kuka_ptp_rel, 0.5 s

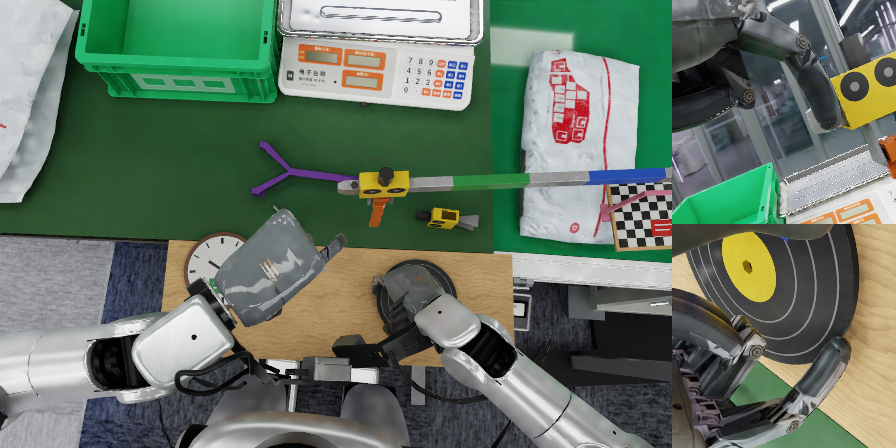R joints -18 -21 56 -96 54 40 16, 262 -94 21, -17 -5 -98, 92 34 -18, 51, tips 73 124 118, 69 156 133, 26 100 80, 22 99 84, 8 124 87. L joints -32 19 -66 -125 -65 -35 26, 297 9 280, 54 -28 -79, -52 62 -58, 66, tips 47 -114 134, 25 -156 151, -11 -109 87, -17 -112 85, -26 -133 88. Camera 209 -22 908, 20 2 -98, 9 -100 0

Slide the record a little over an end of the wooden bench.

R: PTP_REL {A1 0.72, A2 -2.22, A3 -1.05, A4 -1.09, A5 0.16, A6 -0.51, A7 -1.55}
R: GRIP(55.6)
L: GRIP(69.7)
